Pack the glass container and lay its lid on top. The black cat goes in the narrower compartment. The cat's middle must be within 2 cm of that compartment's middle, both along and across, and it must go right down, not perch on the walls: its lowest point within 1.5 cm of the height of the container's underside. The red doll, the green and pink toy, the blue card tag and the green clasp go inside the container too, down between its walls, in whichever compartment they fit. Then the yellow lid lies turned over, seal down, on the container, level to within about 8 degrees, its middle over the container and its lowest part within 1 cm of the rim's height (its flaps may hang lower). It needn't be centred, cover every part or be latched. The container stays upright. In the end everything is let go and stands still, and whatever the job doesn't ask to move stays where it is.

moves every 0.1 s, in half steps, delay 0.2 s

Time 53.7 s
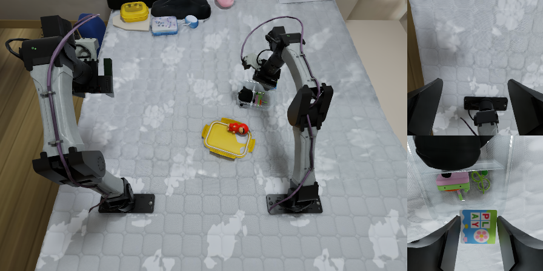C563 R575691412480597517525489596049 L422642360498589546600501501087

R523486483491496490490
R519486481493496490490
R515484481494498492490
R515484483496498492490
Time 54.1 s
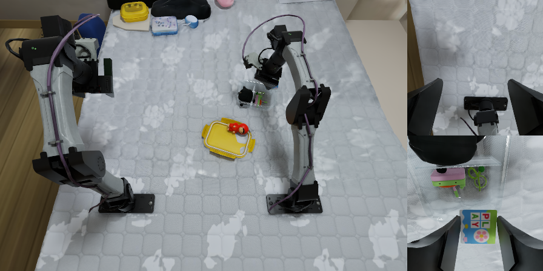C563 R577691413481597515523490597049 L422642360498589546600501501087

R515484483496498492490
R515484483496498492490
R513486485498498492490
R511490489
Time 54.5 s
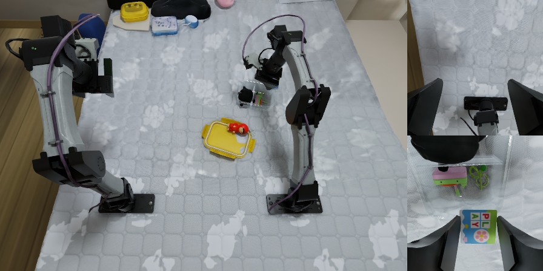C563 R577691412481597514522490597049 L422642360498589546600501501087

R508494492
R504494494
R502494496
R500494500
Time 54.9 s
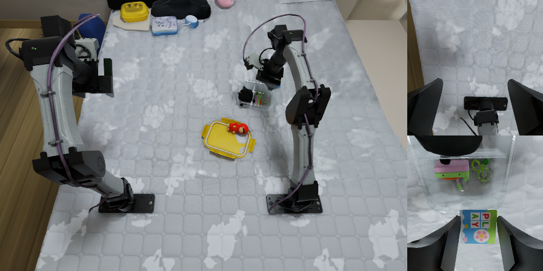C563 R578690411484598512521491597049 L422642360498589546600501501087

R498494500
R498494500
R498494500
R498494500
R500494500
R498494500
R500494500
R500494500
R498494500
R498494502
R498492504
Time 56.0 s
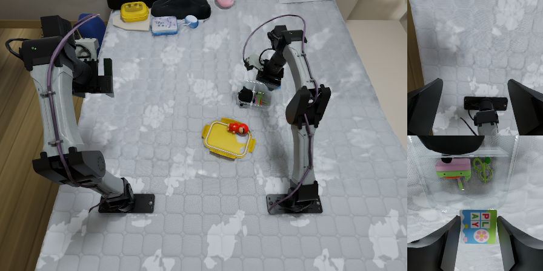C563 R579690410484598512521492597049 L422642360498589546600501501087

R498492504
R498494504
R498496502
R498496502
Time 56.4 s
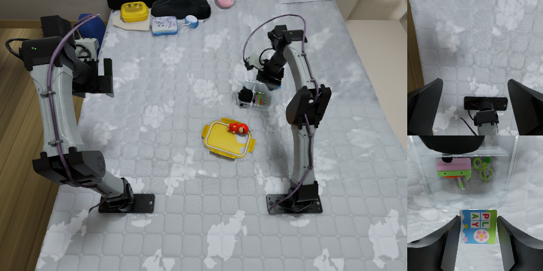C563 R579690410484598512521492597049 L422642360498589546600501501087

R498518506498502502490
R498540508492502500490
R498568506488502501490
R498594504486502501490
R498618500482502499490
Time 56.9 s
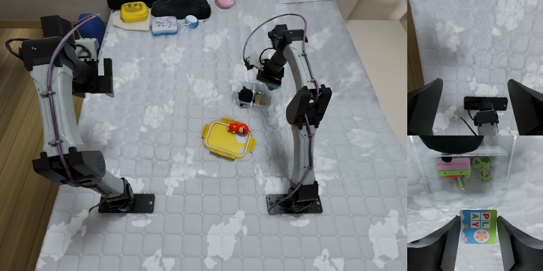C563 R579689411484598513521491597049 L422642360498589546600501501087

R498622504484502501490
R497598514494502500490
R497594514
R497584510494502500490
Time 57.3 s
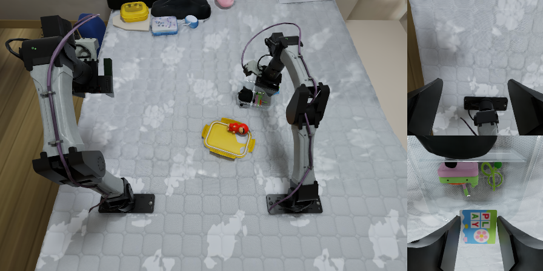C563 R579699409485599506521497598049 L422642360498589546600501501087

R496570506494502500490
R498554506494502500490
R498554498490502501490
R498552496490502501490
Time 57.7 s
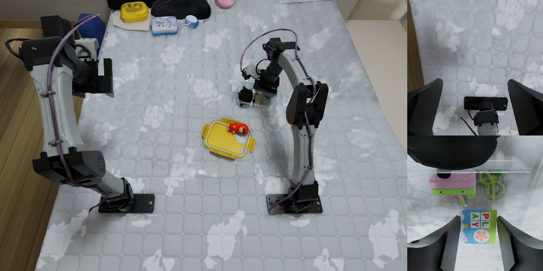C563 R579704410485599507521497598049 L422642360498589546600501501087

R498552494490502501490
R498552494488502501514
R498552494488502501509
R498550496490502501506
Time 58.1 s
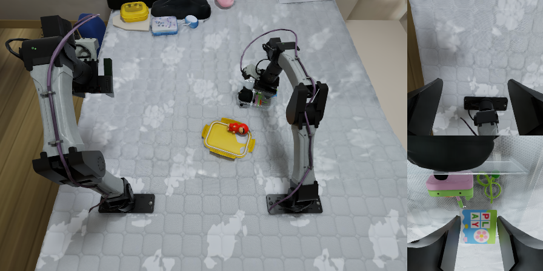C563 R579705410485599507521496598049 L422642360498589546600501501087

R498550496490502501500
R498546496490502501500
R498534496492502500500
R498516500
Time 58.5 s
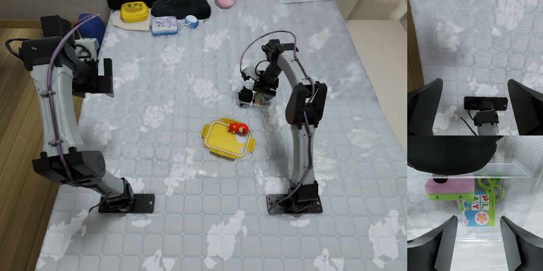C563 R579708410485599505521498598057 L422642360498589546600501501087

R498474502504502502500
R498446504508502502500
R498400504514500503500
R496356502518500503500
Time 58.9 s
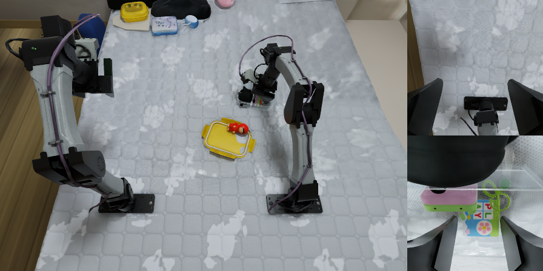C563 R579712409485599502522501598057 L422642360498589546600501501087

R478360473514498505500
R459380442508498508500
R445412419503498510500
R429440418501496510500
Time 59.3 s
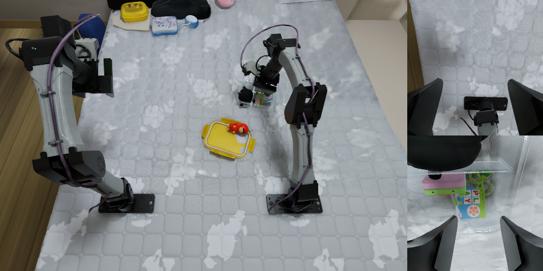C563 R578700411484598510523494597057 L422642360498589546600501501087

R420460428505496512500
R418470438509496514500
R436468459511498513500
R436462463513498513500
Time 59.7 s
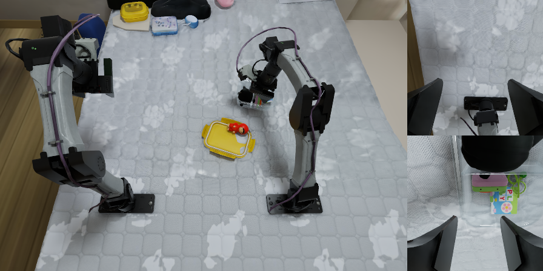C563 R570696397482598504522500598057 L422642360498589546600501501087

R434462460515498515500
R425466444511498515500
R433464456511498513500
R434464460513498515495
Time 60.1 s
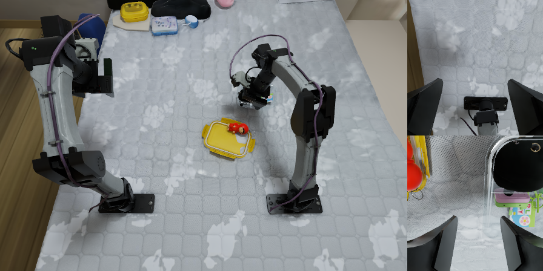C563 R562697389478597503521502598057 L422642360498589546600501501087

R433468456513498515495
R433470446509498514500
R435466453511498513500
R442466465511498515500
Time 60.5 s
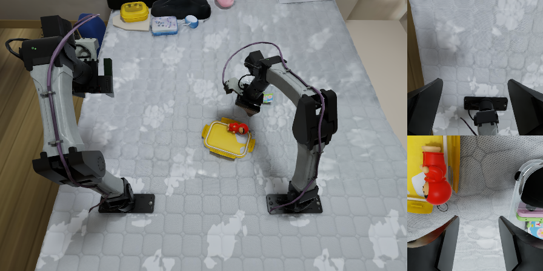C563 R553697381474597502521503598053 L422642360498589546600501501087

R454470470511500513500
R461470474511500511500
R463468478511498511500
R467468482509498512500
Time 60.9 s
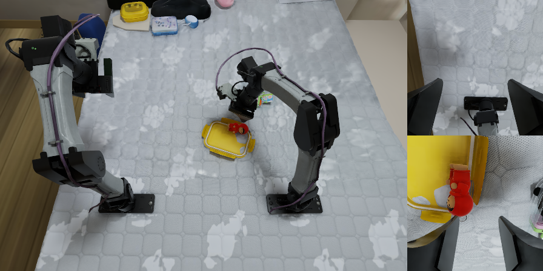C563 R546697375471596502520504598053 L422642360498589546600501501087

R471468484509498512500
R473468483509498510500
R473468479509496510500
R471468482511496509500
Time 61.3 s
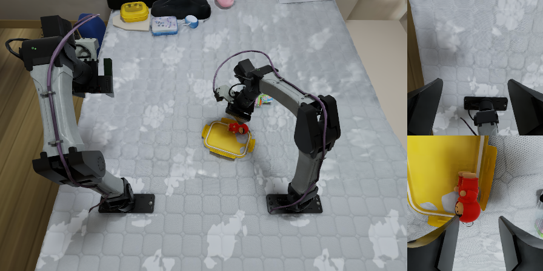C563 R543697372470595503521504598053 L422642360498589546600501501087

R475468483511496509500
R481468489511498509500
R486468495508498508500
R486466495508496508500
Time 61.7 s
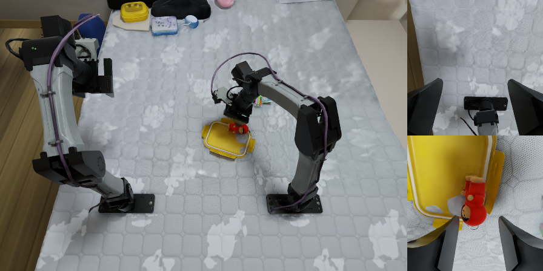C563 R541697370469595503520504598053 L422642360498589546600501501087

R488468495508496508500
R488466495508496508500
R488470497508496506500
R492482496506498504500
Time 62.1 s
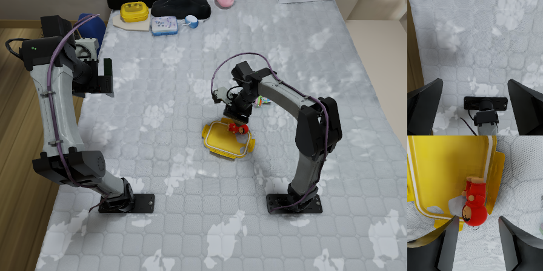C563 R541696370468595504521503598053 L422642360498589546600501501087

R496496498
hold
R500504500
hold
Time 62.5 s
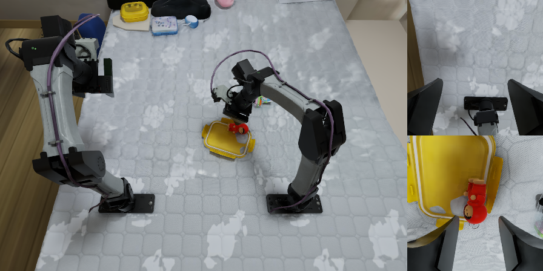C563 R539693370466594506519500598053 L422642360498589546600501501087

hold
R500526502
R500550504502502502500
R500568502
R498574506
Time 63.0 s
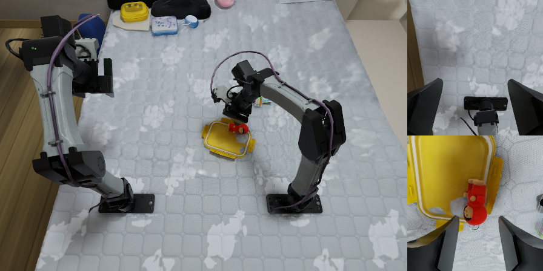C563 R539695369466594506519501598053 L422642360498589546600501501087

R493562514506502504500
R491556519506502504500
R493548516
R497546510500500500500
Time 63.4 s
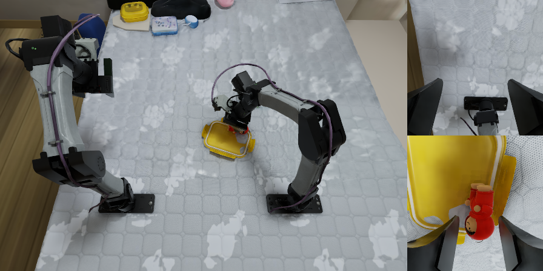C563 R540705368465594507520500598053 L422642360498589546600501501087

R500538504496500498500
R502534500494500496500
R502530498492500496500
R504528498492500496500
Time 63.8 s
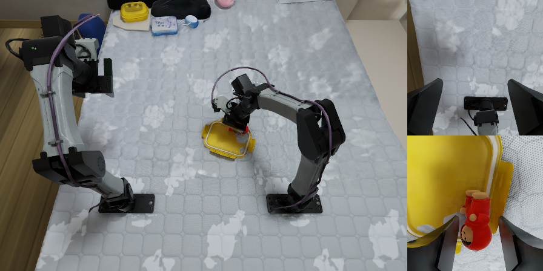C563 R540708369464593510520498598053 L422642360498589546600501501087

R504528498492500496491
R504526498494500496491
R504526498494500496482
R502520498494500496482
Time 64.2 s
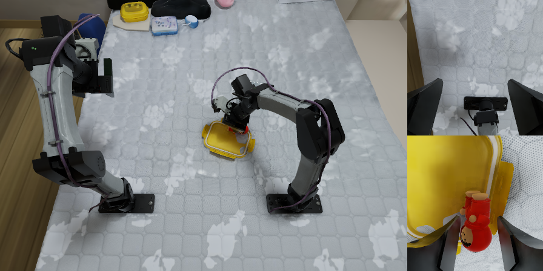C563 R540708369464593509520498598047 L422642360498589546600501501087

R502512500496500498482
R502502502500500498482
R502502502500500498491
R500502502500500498491
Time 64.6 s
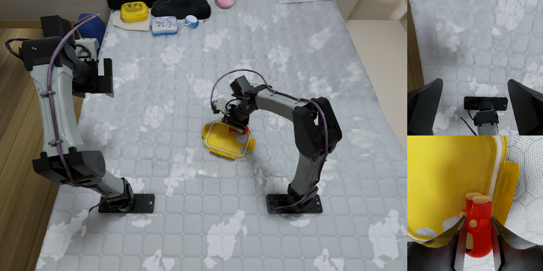C563 R540711368465593507520501598030 L422642360498589546600501501087

R502480502500500498491
R502458502
R502414502
R502376500
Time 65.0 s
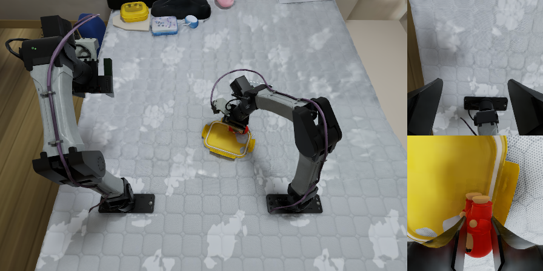C563 R540711369465593507520500598030 L422642360498589546600501501087

R514364503498510498490
R530366502496520494490
R546404503491534490490
R563438511487546489490
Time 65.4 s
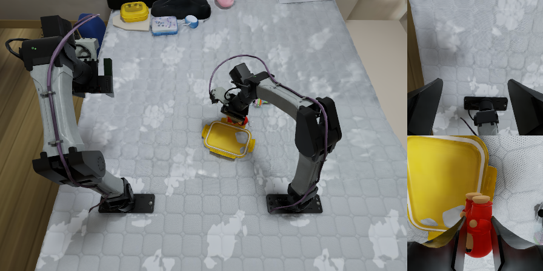C563 R537697373464593509521499598030 L422642360498589546600501501087

R573470518487554485490
R572486526487556483490
R566490530489558485490
R564488535491558484490
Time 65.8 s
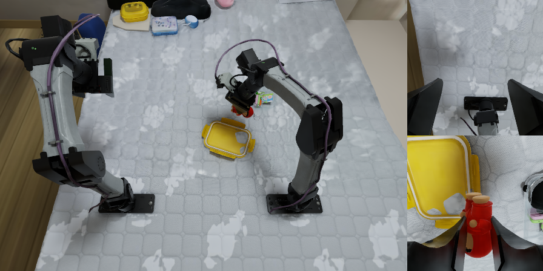C563 R543688378467594512540502592030 L422642360498589546600501501087

R564484537493558486490
R564482539495560486490
R564484537497560488490
R564486535497560488490
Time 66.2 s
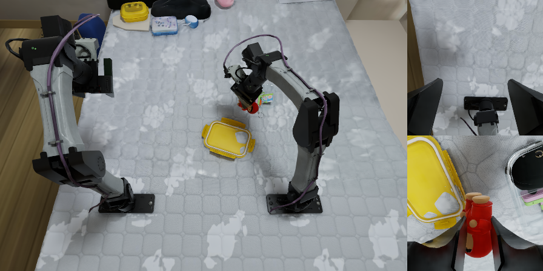C563 R550689385475596516562504578030 L422642360498589546600501501087

R564486537499560488490
R562484539499560490490
R562484539501560490490
R564484539502560492490
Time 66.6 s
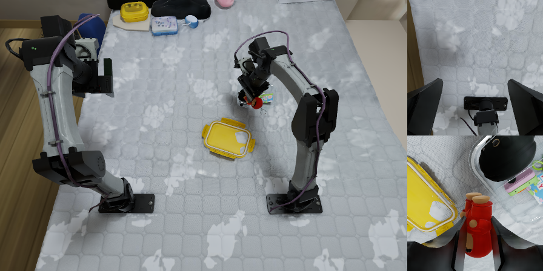C563 R556689392482596521581503558030 L422642360498589546600501501087

R564484537504560492490
R564484537504560492490
R564484539506560492490
R562484541506560494490
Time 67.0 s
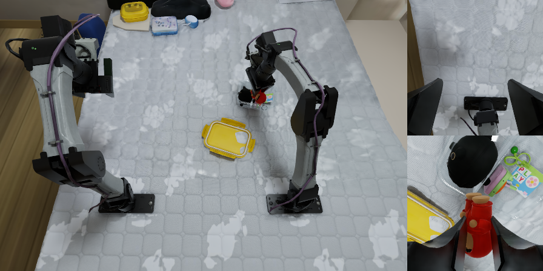C563 R563689400489596526594502534030 L422642360498589546600501501087

R551484523504546494490
R549484519504542494490
R545484518506540494490
R545482522506540494490
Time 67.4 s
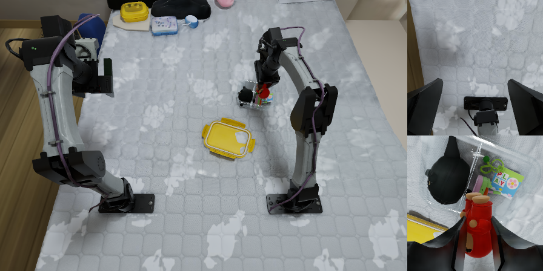C563 R569689406495595530599502511030 L422642360498589546600501501087

R541484516506532494490
R539484514506528494490
R537484510504524492490
R535482512504524492490
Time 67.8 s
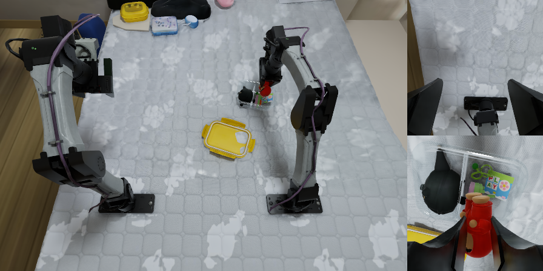C563 R572689409499595531600502496030 L422642360498589546600501501087

R537484514506524494490
R539484510504524494490
R538484508504524494490
R534484508504520492490
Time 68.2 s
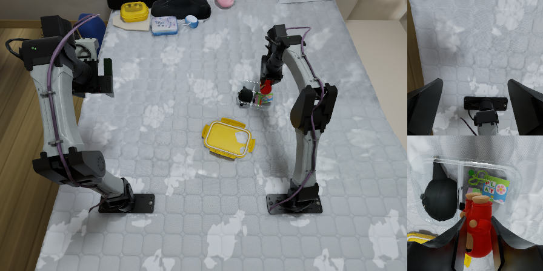C563 R574689412501594533599503488030 L422642360498589546600501501087

R530484502502516492490
R526484499502512492490
R524484497502510492490
R524484495502508492490
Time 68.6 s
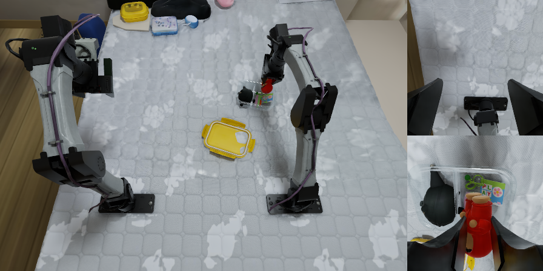C563 R576689413503594534598503482030 L422642360498589546600501501087

R526484495502508492490
R522484495502506492490
R516484497502504494490
R508484498
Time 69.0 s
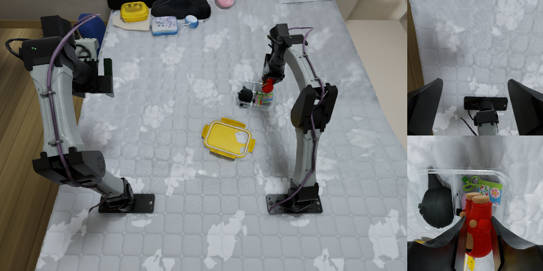C563 R577689413506594534598501480030 L422642360498589546600501501087

R502484500
R498488500
R498488502
R498488502
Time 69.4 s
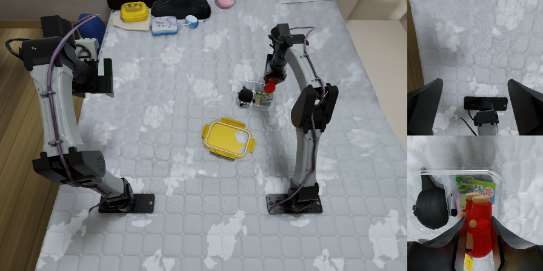C563 R579689413509594533598499478030 L422642360498589546600501501087

R498488502
R498488502
R498490500
R498492500
R498492500
R498492498
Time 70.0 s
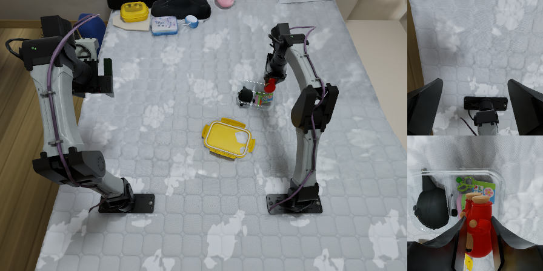C563 R579688413509594534598499478030 L422642360498589546600501501087

R498494498
R498496498
hold
R498504498
R498506498
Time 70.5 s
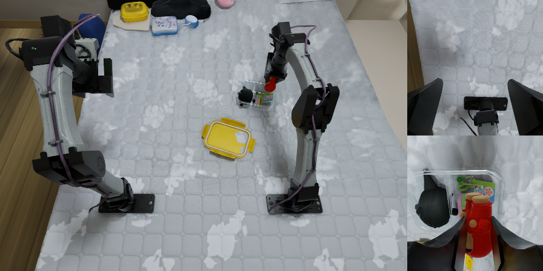C563 R579687413508593535598499478030 L422642360498589546600501501087

R498508498
R498506498
R498506500
R498506500
R498532504500500502490
R501558510
R499584512
R499588522508500502490
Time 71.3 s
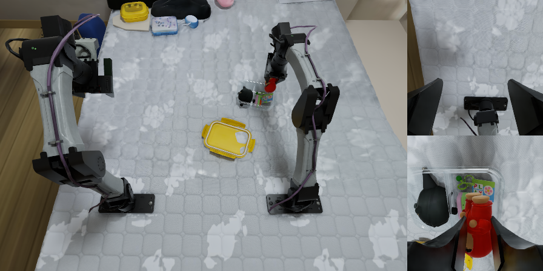C563 R579689412509594533598499478029 L422642360498589546600501501087

R498576528512500503490
R498560532516500503490
R498536534518500503490
R498528528514500503490
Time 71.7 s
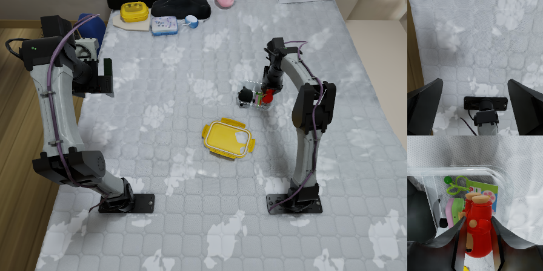C563 R579704409509596528598497478029 L422642360498589546600501501087

R497514524512500503490
R499508518510500501490
R499506514508500502490
R499504512506500502490
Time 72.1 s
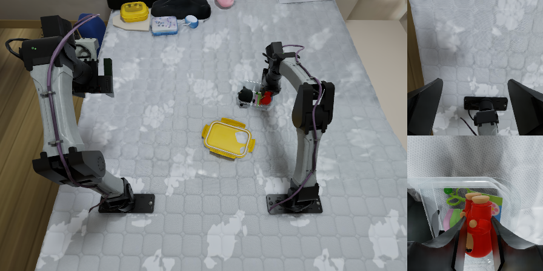C563 R579708411509595531598498478029 L422642360498589546600501501087

R501504510506500502514
R501504510506500502509
R500502508504500502506
R500498508
